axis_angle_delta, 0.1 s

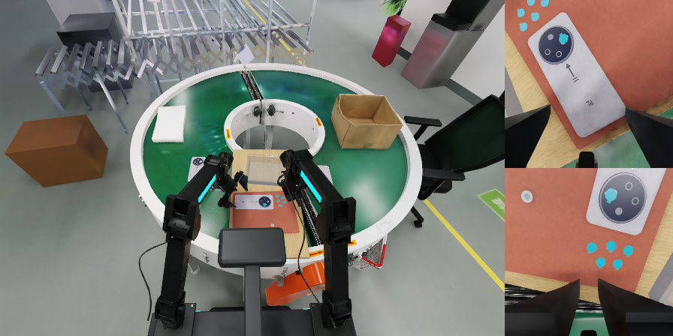R 411 -148 115, 0 0 -100, 97 26 0, 19. L 426 54 96, 0 -43 -90, -83 51 -24, 83. Camera -104 27 922, 64 -2 -76, -1 -100 2

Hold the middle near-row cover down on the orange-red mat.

right position: 0.0 0.0 0.0; gripper: 2.0
left position: 0.2 -0.6 0.6; rotation: -0.04 -0.47 -0.88 32.3; gripper: 8.4
